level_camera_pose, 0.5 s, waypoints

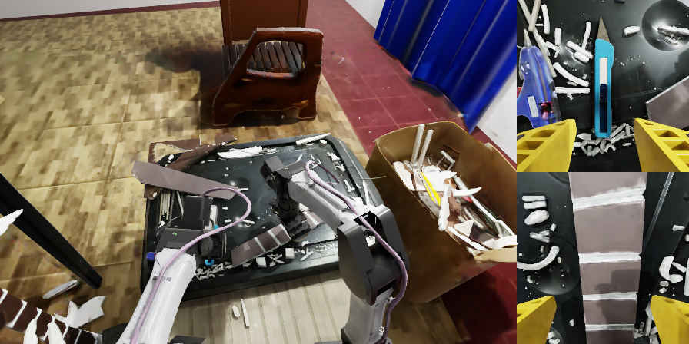R 88 736 400, 10 99 8, 48 2 -88, 80. L -139 703 316, 0 91 41, 100 0 -1, 48. Camera 785, 0 78 63, 100 0 0
R522684350510599508548502412080 L465676329500591541600500499048

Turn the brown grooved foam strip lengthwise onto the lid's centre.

R522692349512599505547498412079 L465676329501591541600500499048
